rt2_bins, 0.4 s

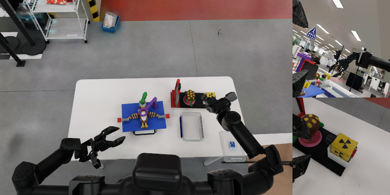R 547 -363 115, 51 4 -86, -76 -45 -47, 34. L 331 149 229, 40 -90 17, -28 -30 -91, 85. Camera 1 41 1280, 45 -2 -89, -3 -100 1

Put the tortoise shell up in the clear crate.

0 126 144 126 109 147 176 161 128 128 128 128 128 128 28
